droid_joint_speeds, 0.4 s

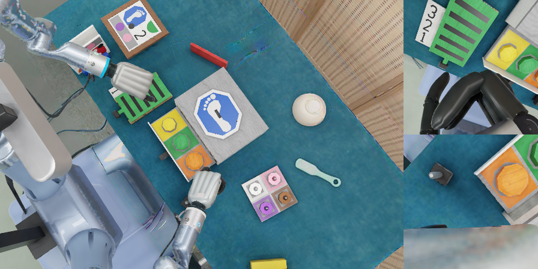R joints 50 -72 -2 -123 -47 61 -78, 337 -149 124, 0 4 -100, 65 76 3, 62, tips -26 81 130, -41 130 149, -39 76 93, -50 75 74, -64 75 60. L joints -71 -51 33 -109 91 63 17, 326 203 180, -15 -9 -98, 50 -86 0, 65, tips 15 84 133, 33 135 152, 30 71 85, 43 79 70, 57 75 56. Camera 304 -154 1217, 10 14 -99, 82 -58 0

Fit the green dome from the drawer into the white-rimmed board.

[0.68, -0.72, 0.52, 0.40, 1.15, 0.14, -0.11, 0.36, 0.000, 0.000, 0.000, 0.000, 0.000, 0.000, 0.000, 0.000, 0.000, 0.000, 0.000, 0.000, 0.000, 0.000, 0.000, 0.00, 0.00, 0.00, 0.00, 0.00, 0.00, 0.00, 0.32, 0.000, 0.000, 0.000, 0.000, 0.000, 0.000, 0.000, 0.000, 0.000, 0.000, 0.000, 0.000, 0.000, 0.000, 0.000]
